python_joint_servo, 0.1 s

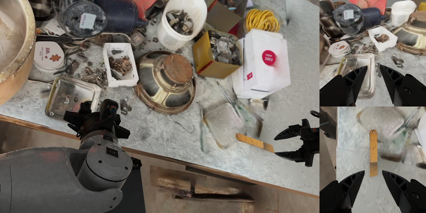R joints 18 12 -35 -76 16 -10 74, 253 -557 43, 10 30 -95, 94 -34 -1, 47. L joints 36 -48 9 -125 -85 7 72, 387 32 40, 74 -18 -65, -30 -95 -8, 42. Camera 148 199 692, 31 -44 -84, -14 -90 41
right.servo_j([0.309, 0.210, -0.616, -1.326, 0.282, -0.178, 1.300])
right.gripper.move(0.047)
left.servo_j([0.626, -0.837, 0.164, -2.181, -1.478, 0.121, 1.257])
left.gripper.move(0.042)

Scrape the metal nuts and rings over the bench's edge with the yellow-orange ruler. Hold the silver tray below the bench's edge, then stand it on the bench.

right.servo_j([0.317, 0.221, -0.587, -1.316, 0.274, -0.184, 1.331])
right.gripper.move(0.048)
left.servo_j([0.612, -0.843, 0.147, -2.226, -1.503, 0.138, 1.308])
left.gripper.move(0.044)
